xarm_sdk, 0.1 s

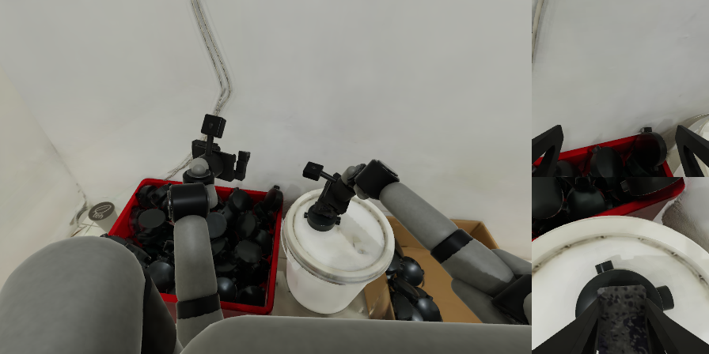R 534 -85 376, 19 38 -91, 90 -43 1, 35. L 580 161 527, 89 -33 -32, -35 -94 1, 89. Base. Camera 66 62 951, 71 1 -70, 3 -100 1
right.set_servo_cartesian([534.2, -84.9, 376.1, 179.6, -25.0, 64.9])
right.set_gripper_position(329)
left.set_servo_cartesian([580.2, 160.8, 526.5, 177.6, -71.5, -18.1])
left.set_gripper_position(845)
base.move(0.0, 0.0, 0.0)

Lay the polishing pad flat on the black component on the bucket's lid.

right.set_servo_cartesian([535.6, -84.4, 372.6, 179.5, -25.1, 65.0])
right.set_gripper_position(291)
left.set_servo_cartesian([580.2, 160.7, 526.2, 177.5, -71.4, -18.0])
left.set_gripper_position(850)
